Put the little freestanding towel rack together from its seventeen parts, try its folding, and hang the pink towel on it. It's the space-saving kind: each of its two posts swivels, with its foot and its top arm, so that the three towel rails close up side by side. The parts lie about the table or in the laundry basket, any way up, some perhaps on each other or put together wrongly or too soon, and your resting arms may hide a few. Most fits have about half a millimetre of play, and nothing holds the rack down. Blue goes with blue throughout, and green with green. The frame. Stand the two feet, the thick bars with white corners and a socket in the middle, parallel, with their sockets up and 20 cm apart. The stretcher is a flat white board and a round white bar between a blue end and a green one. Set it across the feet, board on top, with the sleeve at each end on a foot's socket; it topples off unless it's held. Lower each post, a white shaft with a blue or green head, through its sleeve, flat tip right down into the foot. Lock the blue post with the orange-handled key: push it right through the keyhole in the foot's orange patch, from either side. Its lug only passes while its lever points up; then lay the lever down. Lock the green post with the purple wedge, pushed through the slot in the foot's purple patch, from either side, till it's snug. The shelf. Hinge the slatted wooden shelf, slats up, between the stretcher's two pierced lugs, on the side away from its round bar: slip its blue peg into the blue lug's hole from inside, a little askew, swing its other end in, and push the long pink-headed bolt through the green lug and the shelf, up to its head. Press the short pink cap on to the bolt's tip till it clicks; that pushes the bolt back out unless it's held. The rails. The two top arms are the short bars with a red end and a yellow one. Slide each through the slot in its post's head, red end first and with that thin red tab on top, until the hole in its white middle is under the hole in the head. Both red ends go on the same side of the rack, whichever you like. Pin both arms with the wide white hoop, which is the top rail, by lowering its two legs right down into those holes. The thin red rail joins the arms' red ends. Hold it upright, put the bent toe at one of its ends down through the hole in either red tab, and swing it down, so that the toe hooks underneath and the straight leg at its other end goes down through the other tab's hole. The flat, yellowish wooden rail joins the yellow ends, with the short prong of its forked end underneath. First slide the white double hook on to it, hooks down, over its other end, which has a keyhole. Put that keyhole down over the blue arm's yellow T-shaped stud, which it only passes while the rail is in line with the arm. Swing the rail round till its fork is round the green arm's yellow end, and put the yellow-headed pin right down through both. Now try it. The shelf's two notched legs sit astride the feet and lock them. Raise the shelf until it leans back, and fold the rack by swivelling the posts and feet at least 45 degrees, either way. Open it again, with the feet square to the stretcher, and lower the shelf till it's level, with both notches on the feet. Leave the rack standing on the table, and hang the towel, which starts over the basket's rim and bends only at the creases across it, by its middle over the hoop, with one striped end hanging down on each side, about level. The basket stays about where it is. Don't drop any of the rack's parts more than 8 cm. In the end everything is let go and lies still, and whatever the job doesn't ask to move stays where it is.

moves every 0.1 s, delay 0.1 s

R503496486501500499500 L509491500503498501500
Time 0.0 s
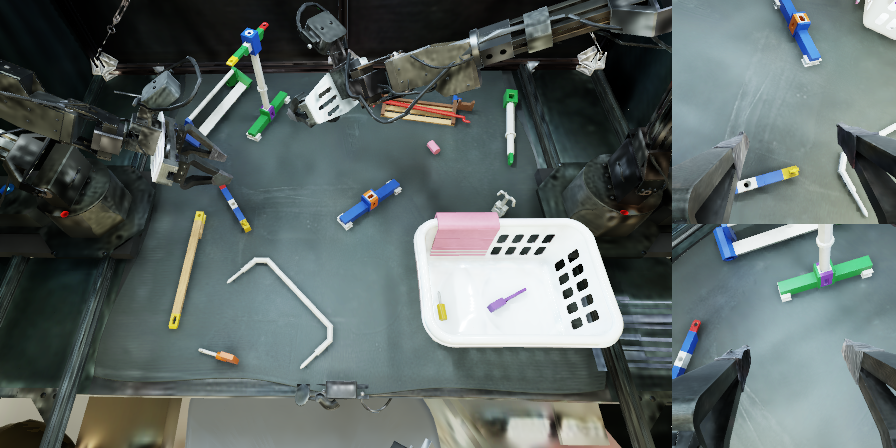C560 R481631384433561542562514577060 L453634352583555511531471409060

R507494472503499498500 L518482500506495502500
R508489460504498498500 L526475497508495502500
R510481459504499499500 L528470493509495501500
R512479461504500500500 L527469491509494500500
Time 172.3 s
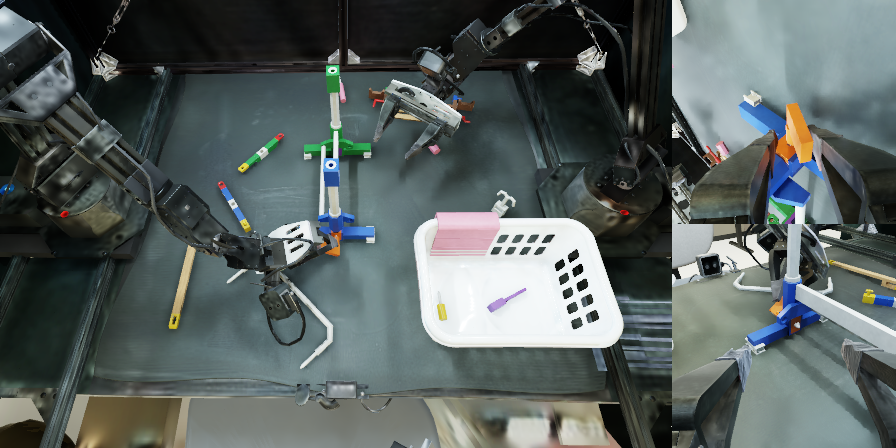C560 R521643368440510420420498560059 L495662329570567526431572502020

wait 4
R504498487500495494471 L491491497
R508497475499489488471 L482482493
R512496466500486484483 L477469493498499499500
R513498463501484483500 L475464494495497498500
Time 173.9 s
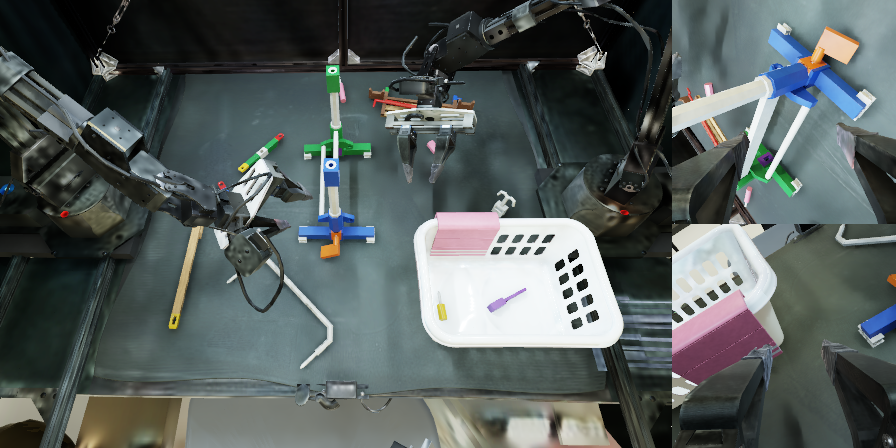C560 R533640346481536408413538532031 L482640336569568525442573463059

R521500479511490482500 L490474517481487493500
R521500482512491482500 L490475515482487493500
R521500484513492483500 L489475514482488492500
R520500487515493484500 L489475513481488492500
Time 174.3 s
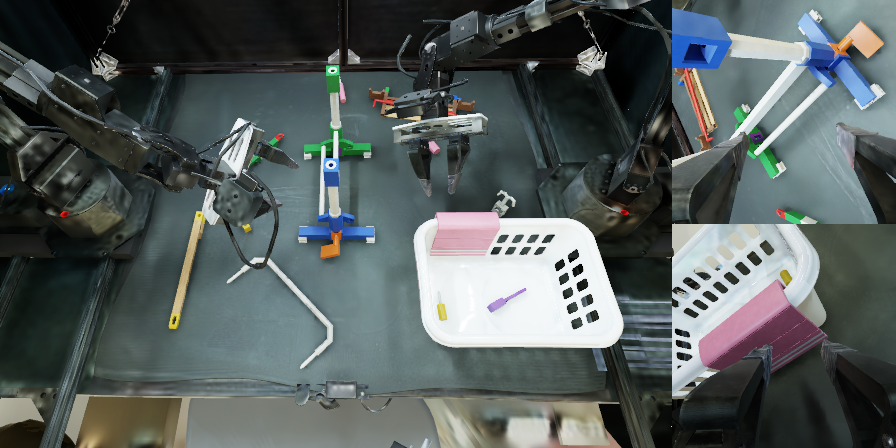C560 R541640340500550413421553530031 L478631342571567521456566439059

R520500489516494484500 L490475513481488491500
R520499491517495486500 L490475513482489491500
R519498493518496487500 L490476512482490491500
R517498495519497488500 L489475511482490490500
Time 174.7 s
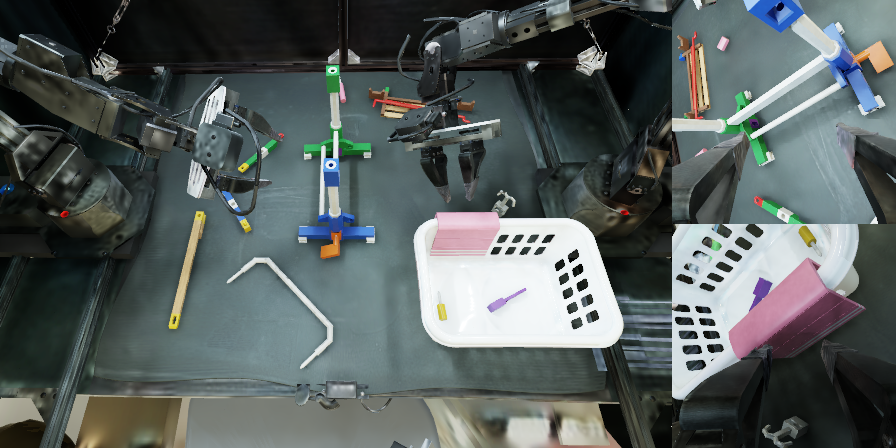C560 R548639337516564425430561538031 L474622347575563518474554420059

R517498496520498489500 L488475510482490490500
R515498497520499491500 L488475509482491489500
R515498497521500492500 L488475510482491489500
R513498496521501493500 L487475509482491489500
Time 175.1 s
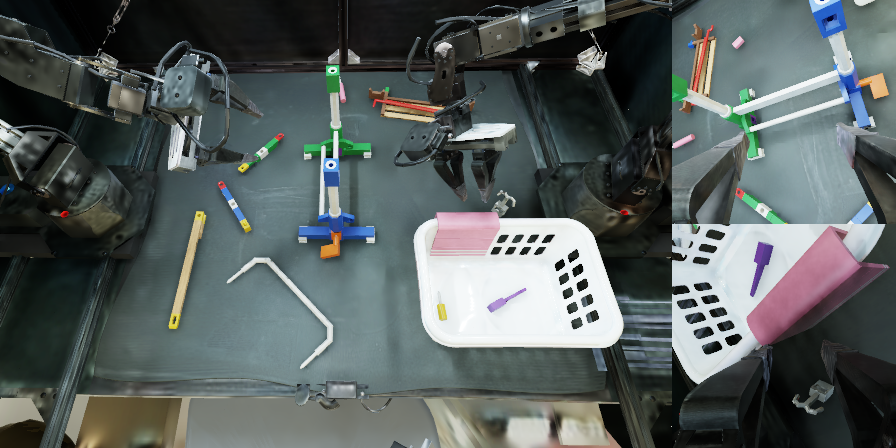C560 R554637336526578443439559552031 L469612351581556515491537407059

R512497494522501495500 L487475508482491488500
R511496493522502498500 L487475507483492488500
R510496491522503500500 L487475508483493488500
R509495488521504503500 L486475508483493487500
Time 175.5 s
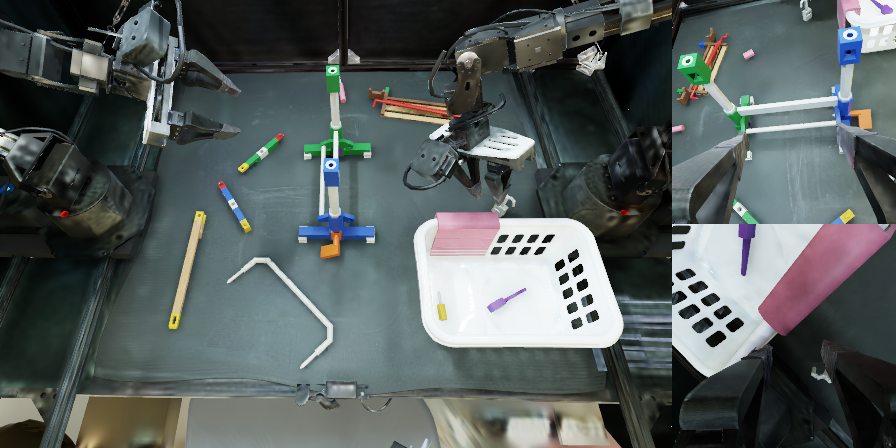C560 R558635335529589464445546570031 L463603354588547513506515401059

R508495486521504506500 L485475508484493486500
R507494482519504510500 L492484504490496491500
R507494478518505512500 L499493501496499496500
R509494471514505515500 L503500499
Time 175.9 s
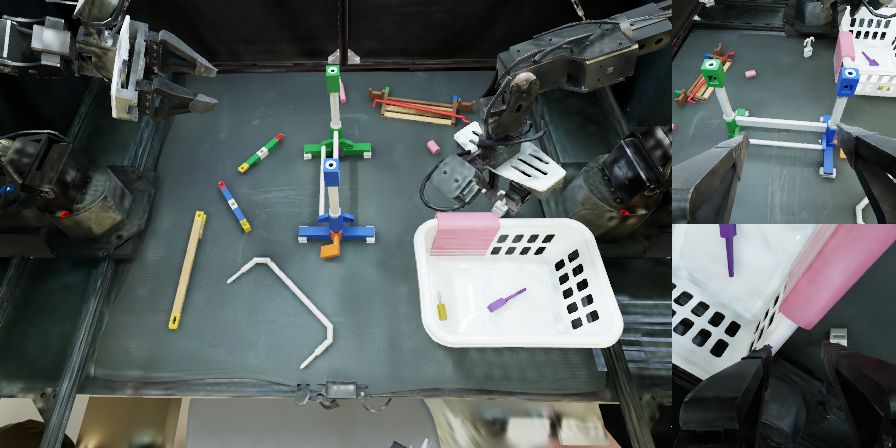C560 R562632330519597486449522583031 L458595356592536513515496401059

R511494465510505517500 L504500499
R506497476505502512500 L504501500
R506496477502501512500 L504501500
R507497478501503512500 L503502500
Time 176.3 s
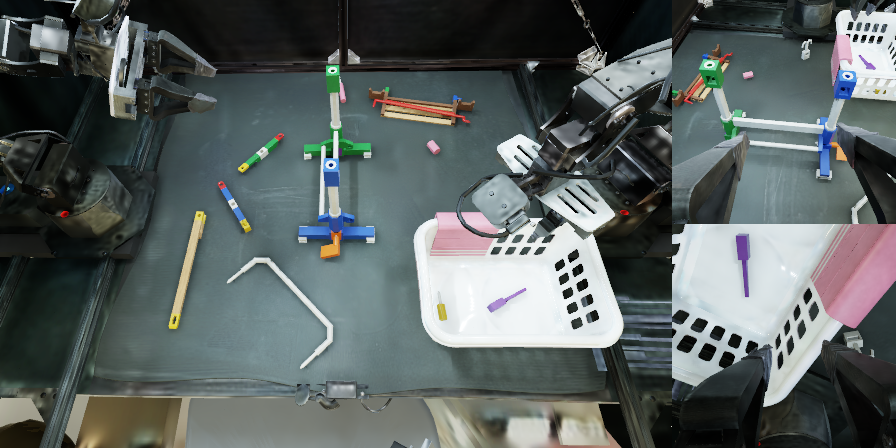C560 R566630320501600496452504588031 L458595356593535512515495401059

R509496473499501513500 L502500500
R505499482500500508500
R503499487499500506500
R503499487498501506500
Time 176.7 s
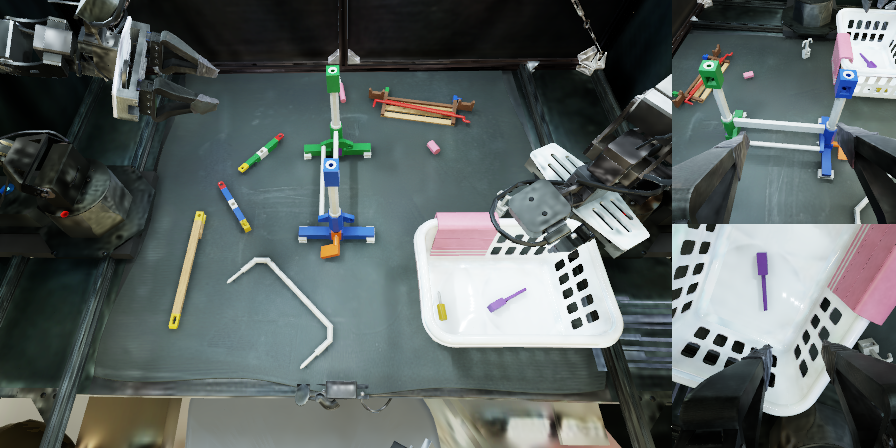C560 R569628313488599494455500589031 L458595356593536512514496401059

R504499486498500506500
R503500487498500505500
R502500489499500504500
R502501490499500504500
